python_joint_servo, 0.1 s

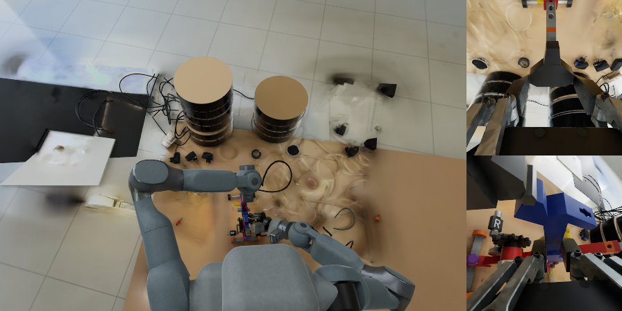R joints -70 39 -14 113 -24 -1 -18, 304 -12 223, 40 72 -57, 80 3 60, 18. L joints -30 -72 86 -102 26 7 67, 480 -9 327, 40 1 -91, -3 100 0, 55. Camera 66 52 1517, 40 -2 -92, -5 -100 0
right.servo_j([-1.218, 0.687, -0.251, 1.978, -0.423, -0.023, -0.320])
right.gripper.move(0.018)
left.servo_j([-0.532, -1.263, 1.494, -1.777, 0.450, 0.118, 1.168])
left.gripper.move(0.055)

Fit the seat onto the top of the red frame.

right.gripper.move(0.000)
left.servo_j([-0.512, -1.268, 1.509, -1.788, 0.467, 0.143, 1.163])
left.gripper.move(0.015)
